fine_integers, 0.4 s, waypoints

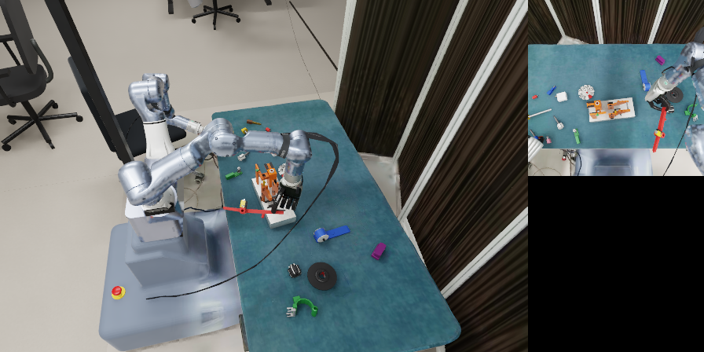R 368 -223 256, -83 -36 -43, 21 52 -83, 15, tips -19 100 102, -38 115 130, -34 78 77, -48 82 64, -65 80 58. L 238 426 14, 35 33 -88, 71 -70 2, 41, tips -5 95 120, 12 127 148, 13 82 71, 32 78 72, 49 80 66. Camera 225 -829 1142, 12 65 -75, 98 -19 -1
36764,-22305,25587,-7942,-20168,9639,1522,-1876,10008,10151,-3850,11539,13045,-3424,7750,7707,-4753,8165,6444,-6525,8034,5819,23817,42578,1383,-26567,-11193,-6885,4100,-458,9542,12044,1181,12685,14766,1312,8159,7149,3239,7845,7220,4928,8026,6561

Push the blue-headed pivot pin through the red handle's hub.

36982,-22976,24710,-8648,-20542,8268,0,-1893,9991,10194,-3847,11513,13035,-3420,7750,7701,-4753,8165,6444,-6525,8034,5819,23891,40771,4473,-26500,-11281,-6893,0,-458,9542,12045,1181,12678,14765,1312,8159,7149,3239,7844,7220,4928,8026,6561
